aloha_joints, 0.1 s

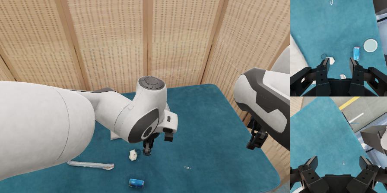R joints -16 -40 -8 -153 -7 112 50, 297 -393 298, -3 0 -100, -91 41 2, 85. L joints -15 -13 -29 -146 -7 136 17, 323 -50 198, 2 0 -100, -98 18 -2, 42. Camera -53 -23 832, 72 -2 -70, -2 -100 1
[-0.259, -0.226, -0.502, -2.550, -0.130, 2.365, 0.304, 0.49, -0.276, -0.701, -0.147, -2.675, -0.118, 1.956, 0.874, 1.00]

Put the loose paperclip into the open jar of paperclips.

[-0.280, 0.111, -0.582, -2.361, 0.088, 2.456, 0.080, 0.50, -0.300, -0.707, -0.149, -2.675, -0.133, 1.947, 0.897, 1.00]
